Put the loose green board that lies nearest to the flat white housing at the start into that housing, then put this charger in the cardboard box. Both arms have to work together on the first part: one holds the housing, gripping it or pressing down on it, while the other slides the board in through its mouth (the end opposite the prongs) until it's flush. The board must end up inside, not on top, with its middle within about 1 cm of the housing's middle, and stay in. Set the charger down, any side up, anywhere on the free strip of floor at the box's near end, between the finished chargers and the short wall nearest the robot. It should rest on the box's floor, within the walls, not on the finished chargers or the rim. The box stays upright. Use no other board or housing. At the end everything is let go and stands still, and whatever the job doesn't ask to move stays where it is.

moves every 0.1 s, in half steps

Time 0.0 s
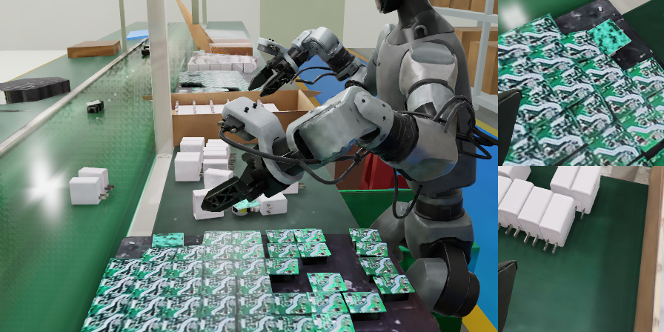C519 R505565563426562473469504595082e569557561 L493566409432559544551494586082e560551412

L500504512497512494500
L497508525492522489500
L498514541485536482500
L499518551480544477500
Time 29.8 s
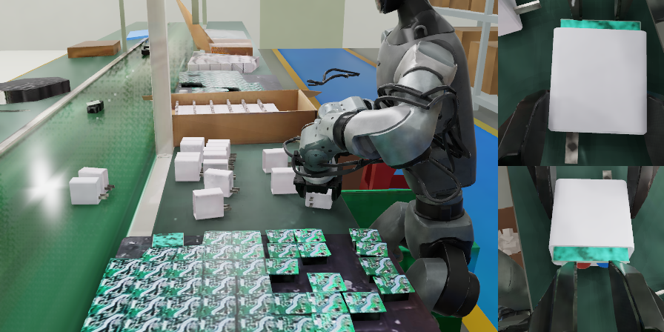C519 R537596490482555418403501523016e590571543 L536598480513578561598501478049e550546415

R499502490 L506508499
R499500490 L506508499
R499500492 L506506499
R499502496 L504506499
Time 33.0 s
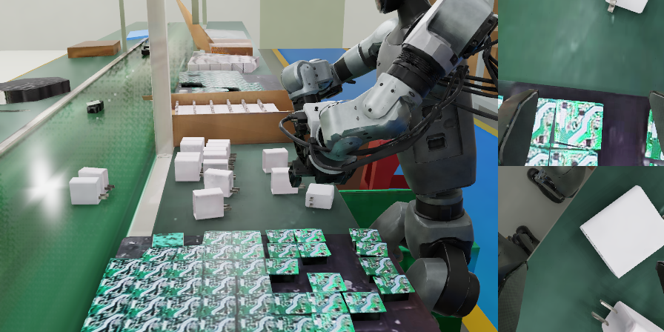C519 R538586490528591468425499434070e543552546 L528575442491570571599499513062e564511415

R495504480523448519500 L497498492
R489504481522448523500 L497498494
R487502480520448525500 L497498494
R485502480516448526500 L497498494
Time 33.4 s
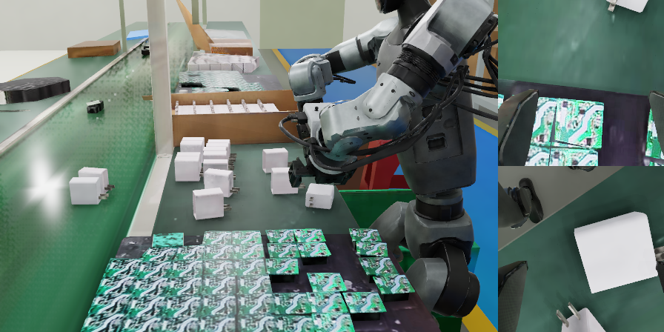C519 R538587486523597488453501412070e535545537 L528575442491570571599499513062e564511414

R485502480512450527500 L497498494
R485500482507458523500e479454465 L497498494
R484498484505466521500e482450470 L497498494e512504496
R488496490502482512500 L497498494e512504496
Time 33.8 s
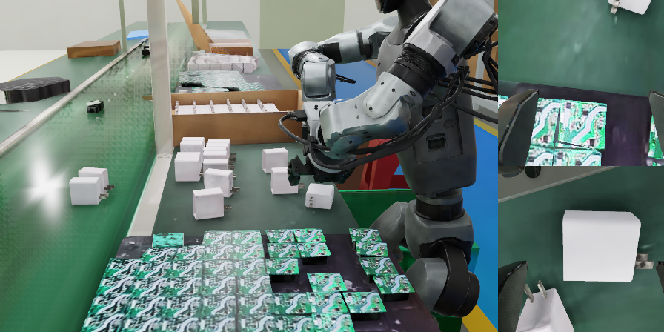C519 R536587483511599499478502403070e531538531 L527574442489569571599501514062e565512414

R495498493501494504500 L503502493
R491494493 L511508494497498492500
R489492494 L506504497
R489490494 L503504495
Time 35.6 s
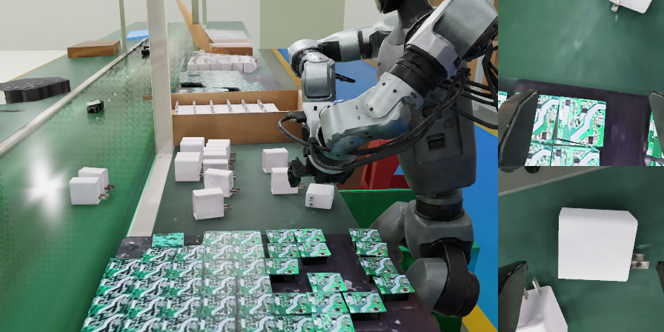C519 R536587482510599499479501402070e531537530 L528575442490570571599499515062e565512414

R498496498
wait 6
R502514498500502500500
R501528494500506500500
R501544494500506500500
R499550496502506500500e500502486
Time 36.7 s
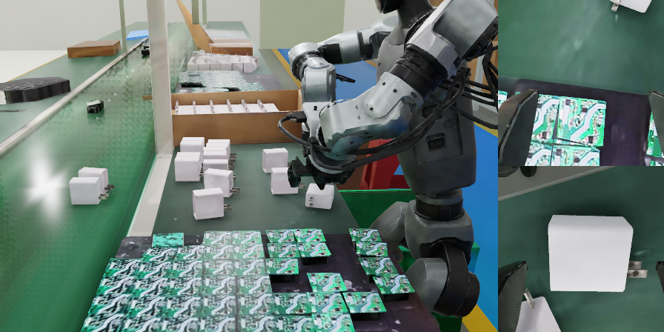C519 R536591481510599498476500403070e531538529 L528575442490570570599499515062e565512414

R500546498e498494488
R503540504
R507528503502502498471
R505514503500500498471
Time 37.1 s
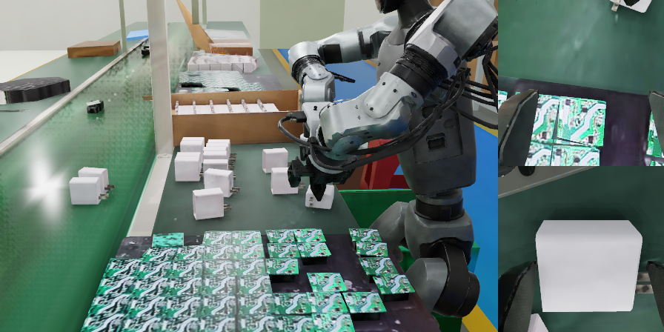C519 R535596481510600498474501403059e531538527 L528575442490570570599499515062e565512414

R504508501500498500482
R504506499500498500492
R504506501500500500492
R504506501500500498492
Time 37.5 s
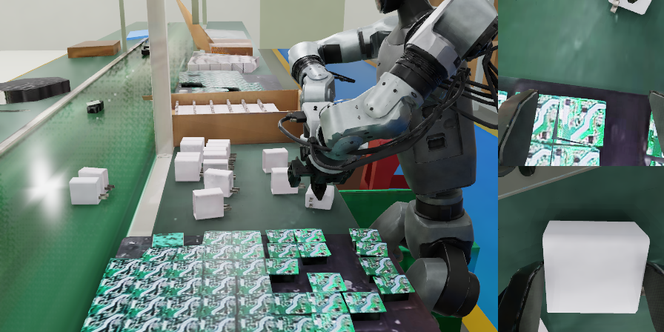C519 R535596481510599498474501403050e531538527 L528575442490570570599499515062e565512414

R504506501
R504506501
R504488501
R504470501
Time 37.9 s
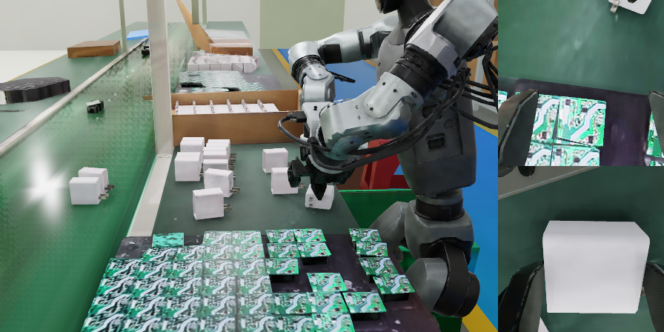C519 R535596481510599498474500403050e531538528 L528575442490570570599499515062e565512414

R504448499e492454499
R504434497e492442497
R506438499
R508446499
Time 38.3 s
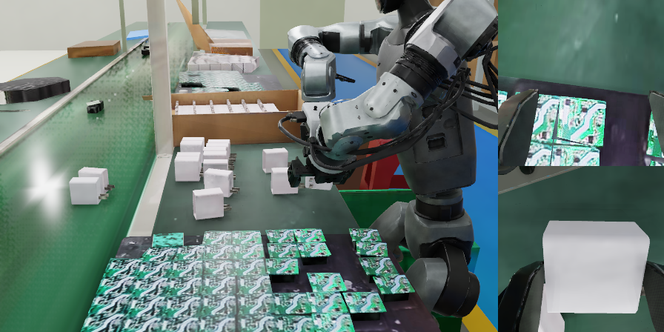C519 R535585481510600497474500403050e530529528 L528575442490570570599499515062e565512414

R506466499
R502482500e500480498
R502494500e499486496
hold
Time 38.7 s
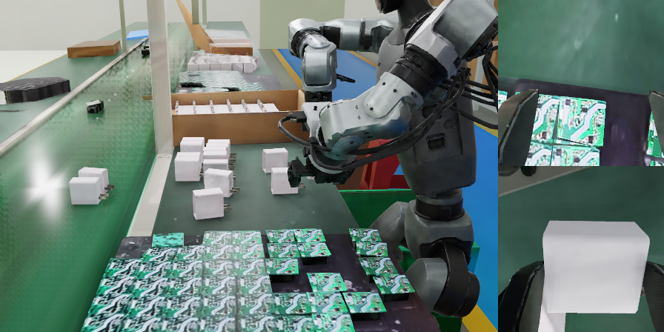C519 R536582481510599497474500403050e530526528 L528575442490570570599499515062e565512414

hold
hold
hold
R499496520502512500490
R497492539500526498490
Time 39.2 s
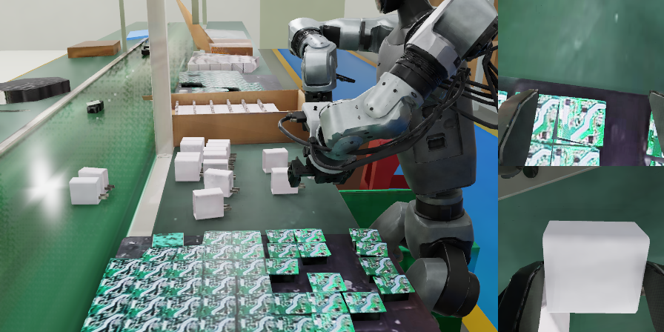C519 R535581483510599498471501404050e530526530 L528575442490570570599499515062e565512414

R497486563499544496490
R502482572497552494490
R504478582495558495490e535478586
R504478584495562495490e545476590
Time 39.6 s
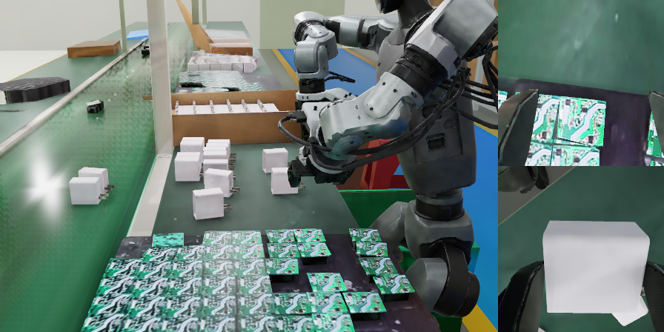C519 R534579495511599494446501416050e534524542 L528575442490570570599499515062e565512414

R507480588495562493490
R506482584493562493490
R502484587493562495490
R502484585493562495490
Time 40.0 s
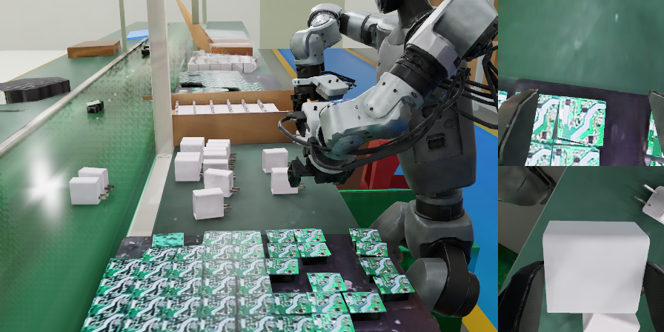C519 R534575514510598486414501449050e548520560 L528575442490570570599499515062e565512414

R500484585491560495490
R500484583489560495490
R498486583488560498490
R494486584488560500490
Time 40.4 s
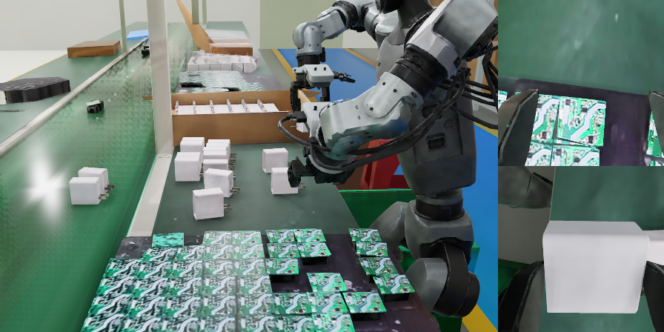C519 R535572530504597478401501485050e566515567 L528575442490570570599499515062e565512414

R494486584488560500490
R494486586488562500490
R497490589490564499490
R495494592492566499490
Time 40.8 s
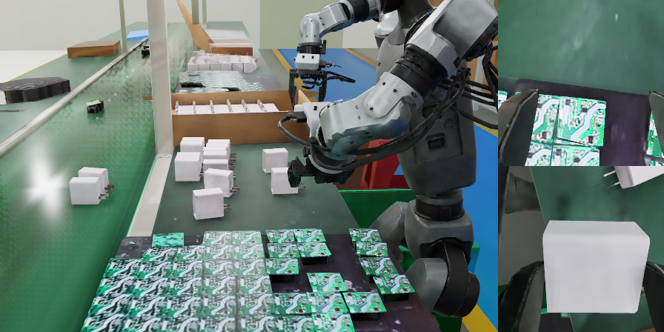C519 R534569545493596473403500522050e580511567 L528575442490570570599499515062e565512414

R495496594494566499490
R498500597496568499490
R498500601499568496490
R499502603501568496490
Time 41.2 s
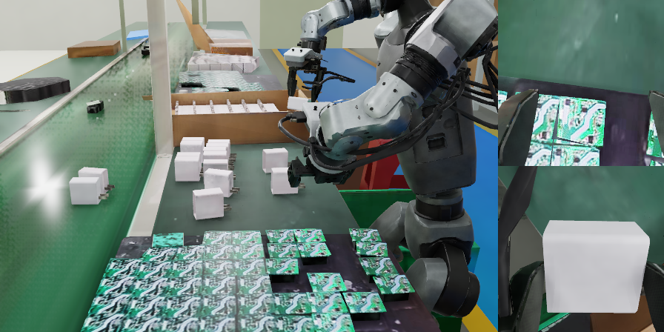C519 R533569559484596475415500553050e584509566 L528575442490570570599499515062e565512414

R501504605501570496490
R503504605501572496490
R503504605501572494490
R503502607501572494490
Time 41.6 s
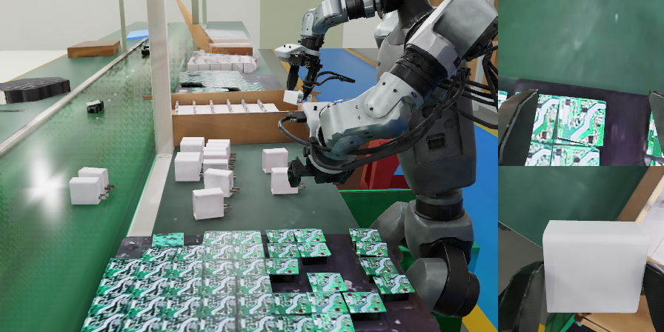C519 R532569577477596484446501584050e582511566 L528575442490570570599499515062e565512414

R505502606501570494490
R507502604501568494490
R507502590501560494490
R509500577501552496490
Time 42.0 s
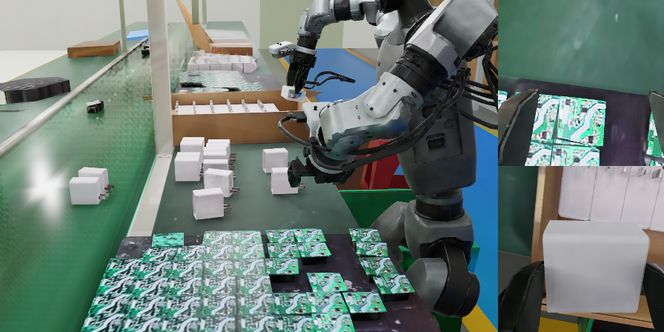C519 R531569592475597493479501598050e576513568 L528575442490570570599499515062e565512414

R511500551501532496490
R512498531504518497490
R510500515502506498490
R510500511
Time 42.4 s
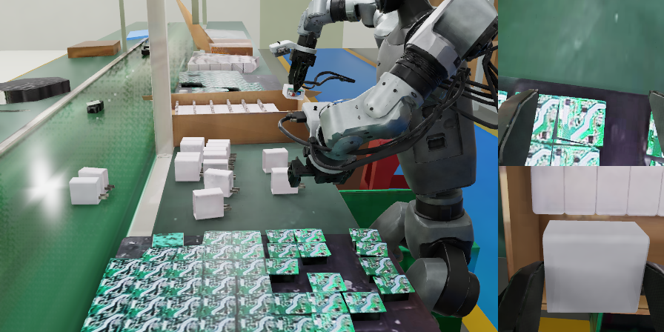C519 R531569596475597496488501599050e574514568 L528575442490570570599499515062e565512414

R507500509
R509502509
R510502511
R509502509
R510502511503504495490
R509502509503504495490
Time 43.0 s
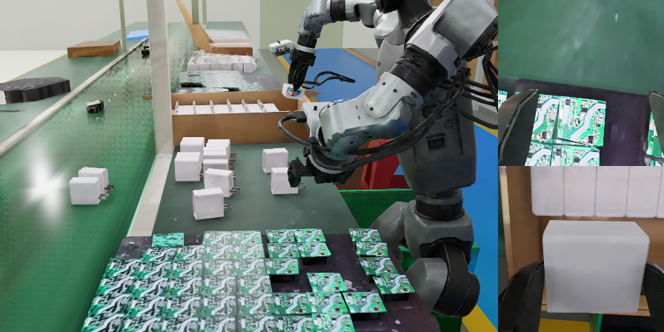C519 R531569596475597496488501599050e574514568 L528575442490570570599499515062e565512414

R509502509
R507502507
R507500507
R507500507
R507500507
R508512515501502494490
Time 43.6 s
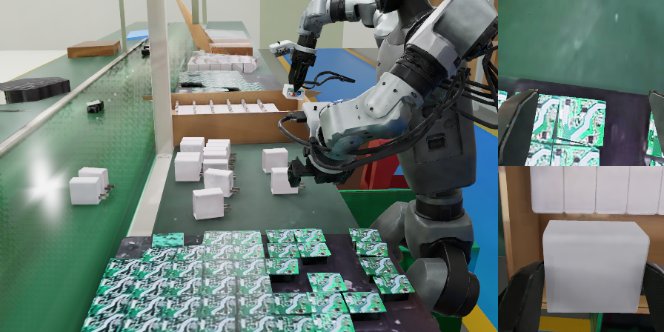C519 R531569596476597496488501599050e574514568 L528575442490570570599499515062e565512414

R507524523503502490490
R509540535504504483490
R514550540507504479490
R518562540507506479490
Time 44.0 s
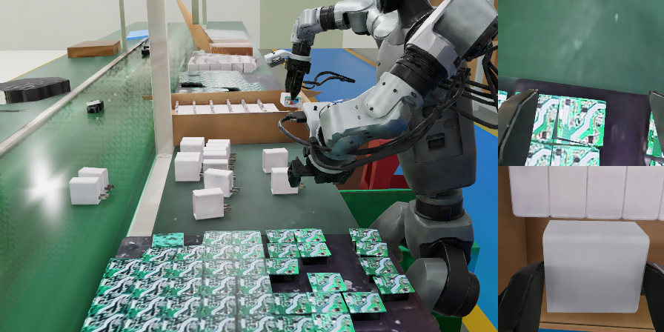C519 R530575598482598496487502599050e568518569 L528575442490570570599499515062e565512414

R520568538507506479490
R518546528506506485490
R518540524506504489490
R521536521507504491490
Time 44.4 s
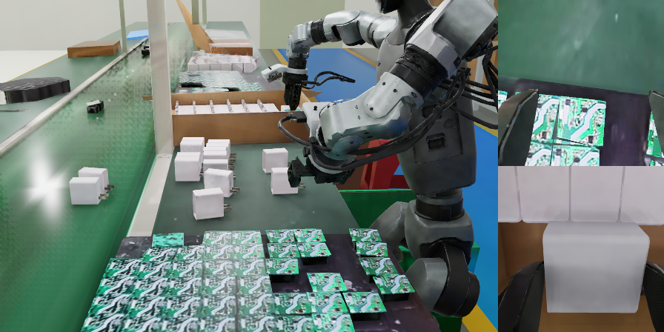C519 R530584601489599497488502599050e561525568 L528575442490570570599499515062e565512414

R518544516505504491490
R514530514503504493490
R512524514503504493490
R514520514503504493490
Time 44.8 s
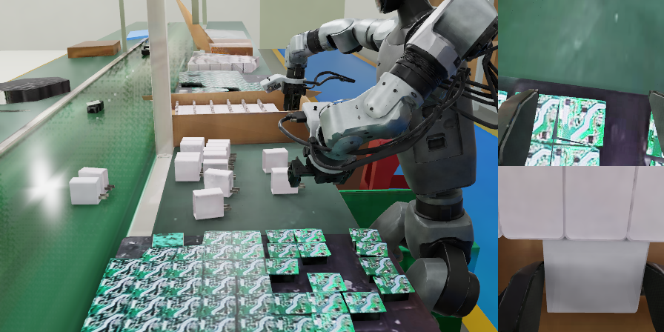C519 R530591601492600497487502599050e558530567 L528575442490570570599499515062e565512414

R518518514505504493490
R520516515505504493490
R518516514505504495490
R516516514503504495490
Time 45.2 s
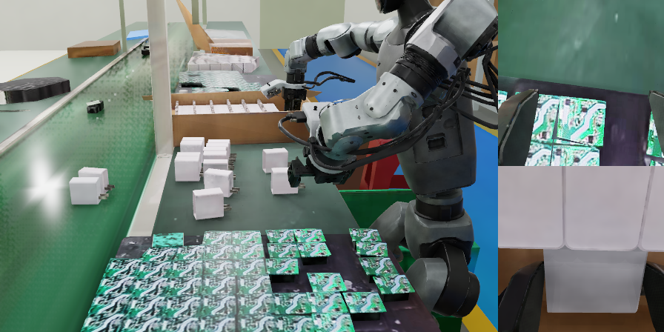C519 R531594601494600497488502599050e557532566 L528575442490570570599499515062e565512414

R514514514503504495490
R512510512
R512508512505500495490
R514508510505500495490
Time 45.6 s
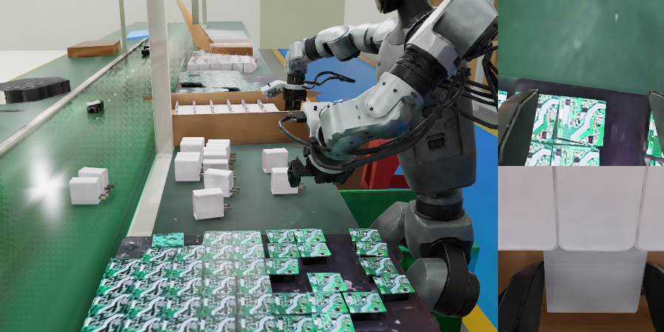C519 R531595601493600496490503599050e556533566 L528575442490570570599499515062e565512414

R514508510505500495490
R514508510505500495490
R514508510505500495490
R514508510505500495490
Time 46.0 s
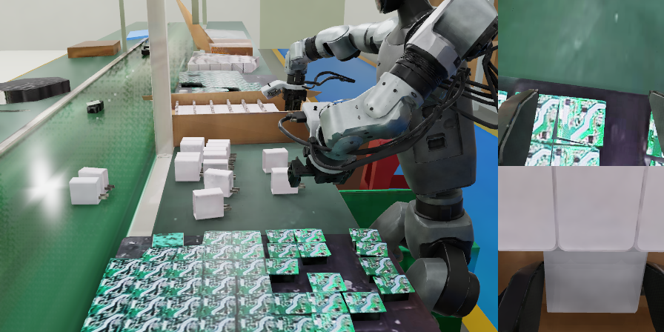C519 R531595601493600496489503599050e556533566 L528575442490570570599499515062e565512414

R514508510505500495490
R514508510505500495490
R514508510505500495490
R516508510505500495490
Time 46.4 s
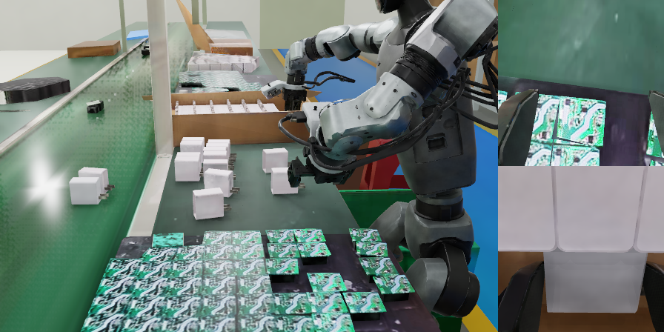C519 R531595601493600497489502599050e556533566 L528575442490570570599499515062e565512414

R516508510505500495490
R516508510505500493490
R516508510503502493490
R516508510503502493490
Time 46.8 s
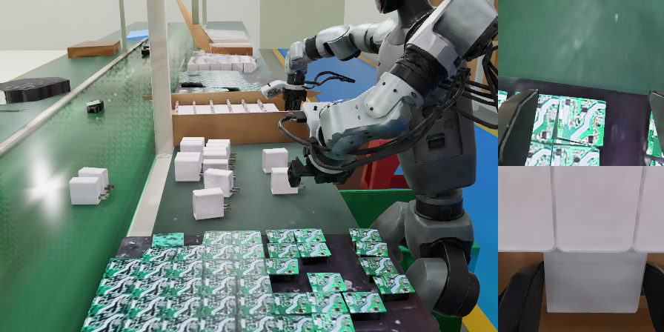C519 R531595601492600497490503599050e557533566 L528575442490570570599499515062e565512414

R515508508505500493490
R515508508505500493516
R515508508505500493516
R516506510503502493512
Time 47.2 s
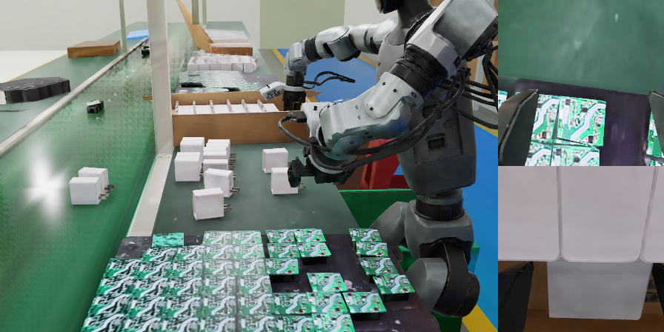C519 R530596601493600497488502599064e556534566 L528575442490570570599499515062e565512414

R518502512503502495500
R518500514505502495500
R520500513503502493500
R518502512503504493500
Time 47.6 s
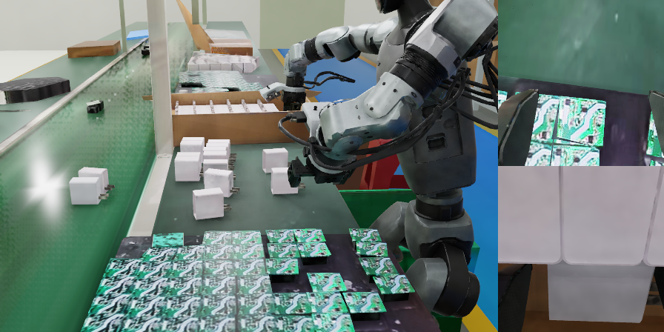C519 R530596601493600497487502599065e556534566 L528575442490570570599499515062e565512414

R518482516505504495500
R520464515505502495500
R518444512503502495500
R518438510503502493500
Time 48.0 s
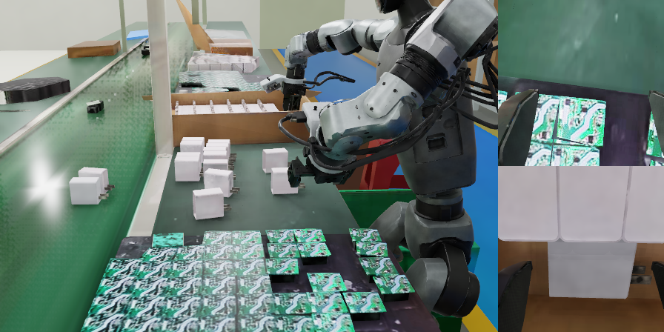C519 R530589602491600498488501599065e559529567 L528575442490570570599499515062e565512414

R520430509504502499500
R524430511503502504500
R523428507500502516500
R517428504497502525500
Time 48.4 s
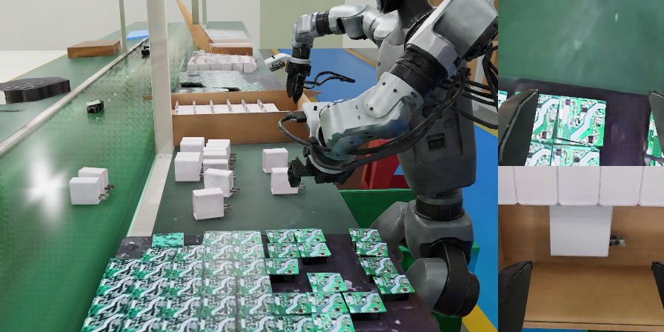C519 R532576603484599499489499599065e565520568 L528575442490570570599499515062e565512414

R510434501496502529500
R502446498496500527500
R502470500498500514500
R502486502499500506500
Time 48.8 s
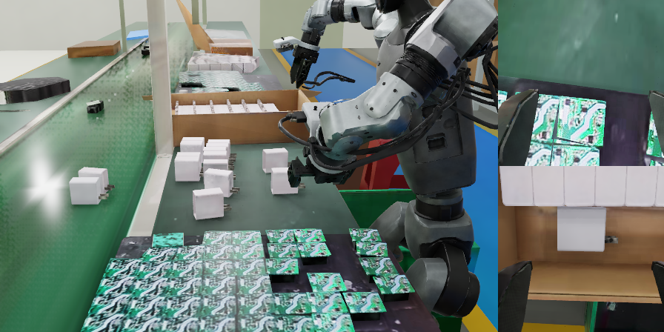C519 R533567603471596497489500599065e573515568 L528575442490570570599499515062e565512414

hold
R505500503
R507500505
R507500505
R507500505
R507500505
R507500505
R507500505
R507500505
R507500507
R507500507
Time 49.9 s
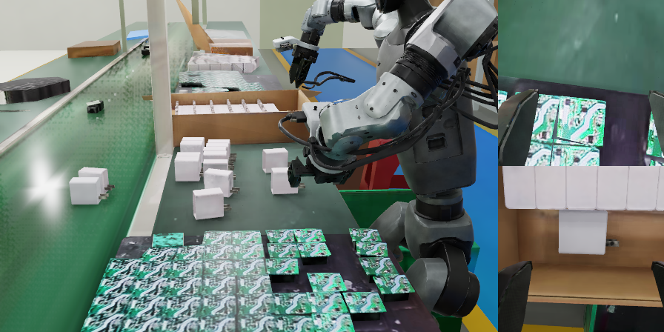C519 R532567602471596496489500599065e573515568 L528575442490570570599499515062e565512414

R507500505
R505502503
R507502503
R505502503
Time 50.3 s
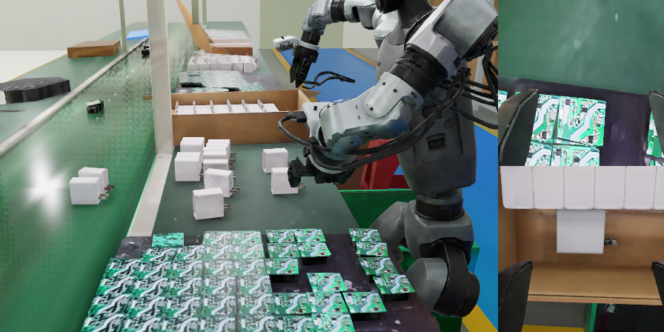C519 R532567603470595497489500599065e573515568 L528575442490570570599499515062e565512414

R505502503
R505502503
R505502503
R505502503
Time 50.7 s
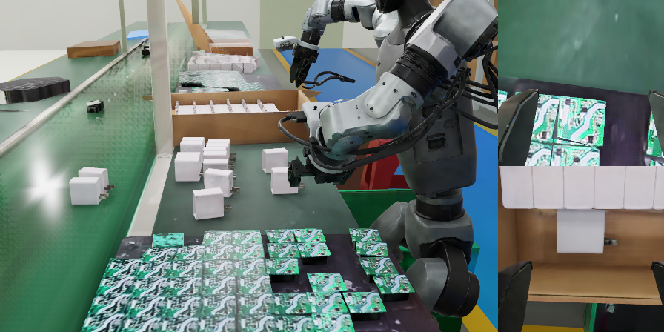C519 R532567603470595497489500599065e573515568 L528575442490570570599499515062e565512414

R505502503
R505502503
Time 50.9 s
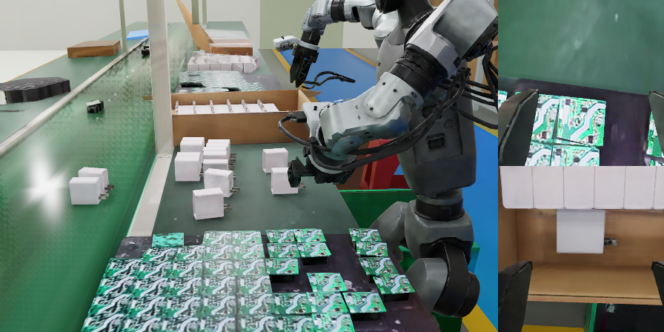C519 R532567603470595497489500599065e573515568 L528575442490570570599499515062e565512414

done
